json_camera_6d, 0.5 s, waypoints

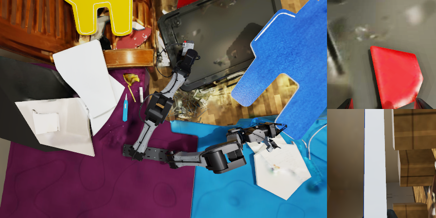R 591 87 775, 97 -22 -8, 9 1 100, 10. L 136 -356 957, 10 -78 62, 99 10 -3, 42. Camera 951, -5 -6 -100
{"right": {"position": [0.591, 0.087, 0.775], "rotation": [0.216, 0.976, -0.025, 0.086, 0.007, 0.996], "gripper": 0.010}, "left": {"position": [0.136, -0.356, 0.957], "rotation": [0.037, -0.616, -0.787, 0.994, 0.103, -0.034], "gripper": 0.042}}

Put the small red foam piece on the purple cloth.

{"right": {"position": [0.591, 0.087, 0.776], "rotation": [0.213, 0.977, -0.027, 0.080, 0.010, 0.997], "gripper": 0.000}, "left": {"position": [0.142, -0.361, 0.955], "rotation": [0.022, -0.596, -0.802, 0.994, 0.102, -0.049], "gripper": 0.042}}
